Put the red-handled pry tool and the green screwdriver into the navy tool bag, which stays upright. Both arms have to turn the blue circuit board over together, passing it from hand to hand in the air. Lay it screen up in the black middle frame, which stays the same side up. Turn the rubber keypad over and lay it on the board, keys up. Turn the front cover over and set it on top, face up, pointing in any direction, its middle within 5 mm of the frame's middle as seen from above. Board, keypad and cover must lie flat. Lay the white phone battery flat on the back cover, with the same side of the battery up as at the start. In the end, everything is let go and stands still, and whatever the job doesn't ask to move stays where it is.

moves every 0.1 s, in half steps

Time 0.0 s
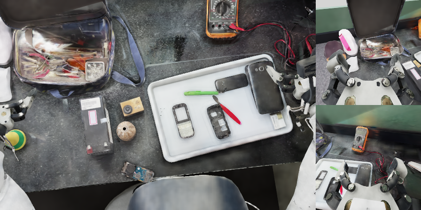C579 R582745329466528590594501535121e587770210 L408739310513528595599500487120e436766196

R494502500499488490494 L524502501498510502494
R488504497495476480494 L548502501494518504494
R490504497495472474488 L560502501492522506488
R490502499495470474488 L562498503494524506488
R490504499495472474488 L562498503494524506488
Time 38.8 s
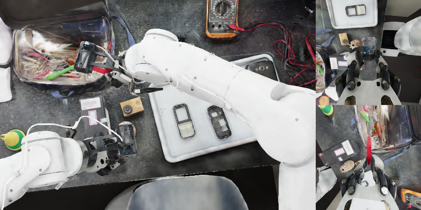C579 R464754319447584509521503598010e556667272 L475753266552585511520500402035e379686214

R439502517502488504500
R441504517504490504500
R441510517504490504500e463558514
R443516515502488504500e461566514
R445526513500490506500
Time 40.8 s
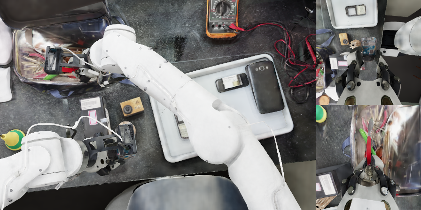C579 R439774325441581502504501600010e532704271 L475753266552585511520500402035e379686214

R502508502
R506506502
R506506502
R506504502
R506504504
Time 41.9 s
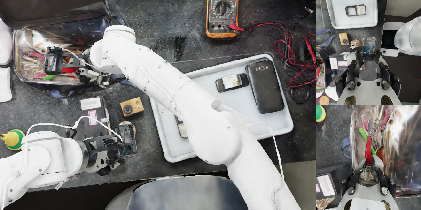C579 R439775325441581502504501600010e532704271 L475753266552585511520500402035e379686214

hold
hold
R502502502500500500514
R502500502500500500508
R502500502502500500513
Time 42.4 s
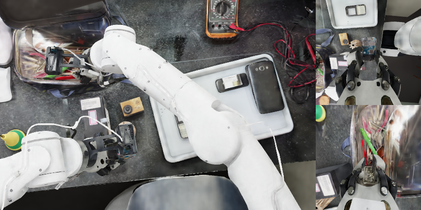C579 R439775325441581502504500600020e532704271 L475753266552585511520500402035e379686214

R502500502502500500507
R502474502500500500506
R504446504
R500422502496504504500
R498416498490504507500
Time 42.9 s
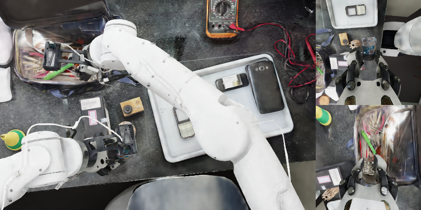C579 R441765325441581501505503600026e536699273 L475753266552585511520500402035e379686214

R498432498490502505500e516488509
R512440497481506509500e535496516
R521440489469512518500
R538448492469514518500
R543458490471512514500
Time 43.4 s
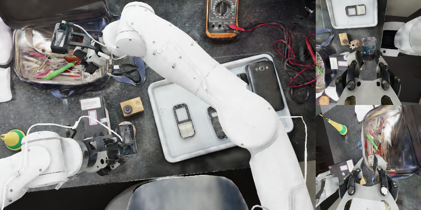C579 R447753324434574490513524596026e547696278 L475753266552585511520500402035e379686214

R547470486473510513540
R549474487473510515540
R553478487473510515540
R553482487471510514540
R551486487471510514539e570528506
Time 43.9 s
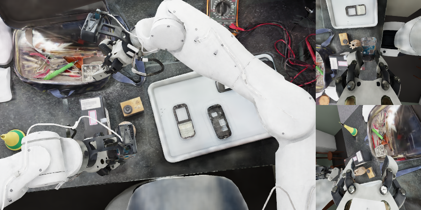C579 R461748321425563480517548586092e566698281 L475753266552585511520500402035e379686214

R551486487471510514524e568532502
R551484487471510514509
R551482487473510515500
R553484489473510515500 L511494521503500486500
R553484487471510512500 L522486539506500470500
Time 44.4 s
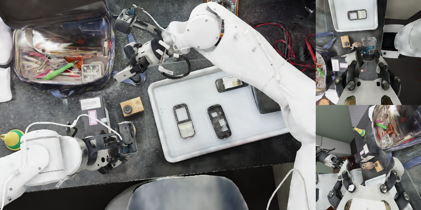C579 R475746318417549474518569570108e582704280 L478751268558581512519501402035e379687214

R553484489471512512500 L521486549506498466500
R553484489473510515500e559532481 L519488547504498466500
R553486489473510515500e557534479 L522488545504500466500
R551484489471512514500 L522490545504500468500
R553484489471512512500 L524490545506500468500
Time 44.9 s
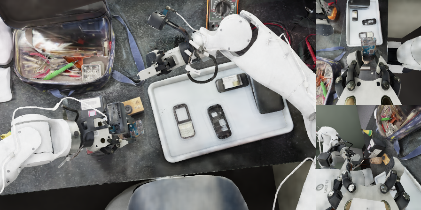C579 R488743315410532472516586548108e597710275 L484746280580558517520500402035e379690216

R555484489473510513500 L523490547506500466500
R553486487473510515500 L526490545504500466500
R553486485473512515500 L528490546504500466500
R551490481471512512500 L532492542506500466500e514538539
R551490479473510513500e550526459 L532494542506500468500e518544541
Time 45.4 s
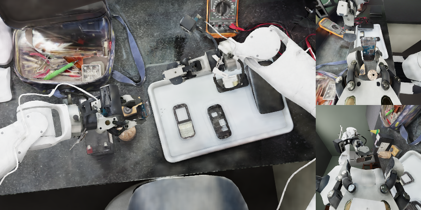C579 R502741311405516475510596525108e609714268 L491742292593530519520500402035e382696224

R529494486485506509500e529522474 L521500523501500480500
R521496483485506509500 L521502519501500484500
R519494477483506509500 L527498519505500480500
R523500477484508507500 L531500520503500478500
R511498487490506505500 L517502511501500488500
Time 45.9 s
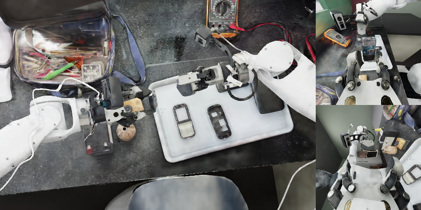C579 R508741306403507479505599511108e617718261 L497742296597513520520499402035e385702231

R507498486492504506500 L514504509500500492500
R507498486492504506500 L516500509503500490500
R509500488492504504500 L518502507503500488500
R507498490492504504500 L516500507503500490500
R507496490492504504500 L514502507500500492500
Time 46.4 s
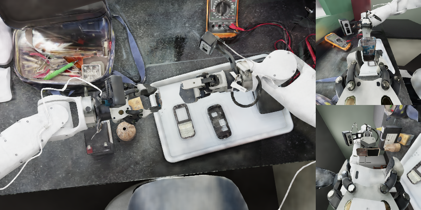C579 R510742303402503481502600504108e620718257 L500741298598505520520499402035e388706234

R507498488494502506500 L514500507502502492500
R507498490494502506500 L514502507503500490500
R502498494 L510500505500500494500
L504502500
R498496502
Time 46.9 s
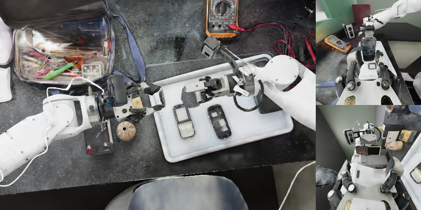C579 R511742301402500482500600500108e621719256 L502742299598500520520499402035e389708236

R498496502
R498496502
R500496502
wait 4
R482498497
R468498496
R468498492
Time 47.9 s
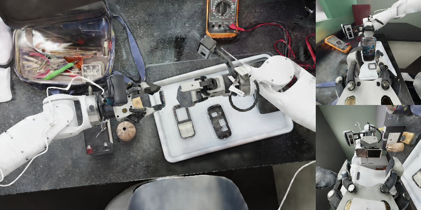C579 R508741301402499483499600500108e620719256 L502741299598500520520499402035e390708236

R474498493
R478500495
R478500493
R480500495
R486500495
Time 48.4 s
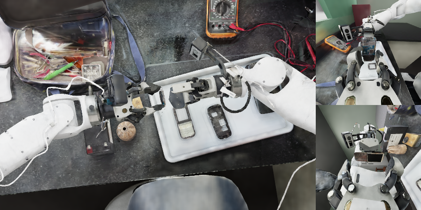C579 R503741300402499482499600500108e618720258 L502741299598500520520499402035e390708236

R488500495
R486500495
R482500493
R488500495
R494500498500500498494
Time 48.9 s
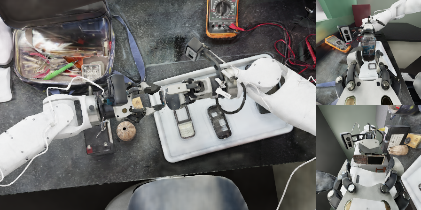C579 R501741300402499482499600500107e617720259 L502741299598500520520499402035e390708236

R498500500500500498494
R498500498500500500488
R498500498500500500488
R498502498500500500488
R500502500500500500488
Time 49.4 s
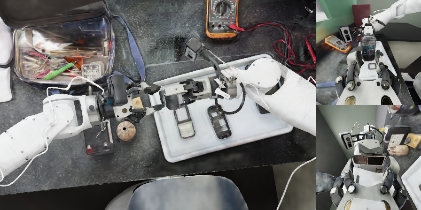C579 R500741300402500483500600500089e617720259 L502741299598500520520499402035e390708236

R500500500500500500488
R500500500500500500489
R500500500500500500490
R500500500500500500494
R500500500500500500494 L500502500500500500514
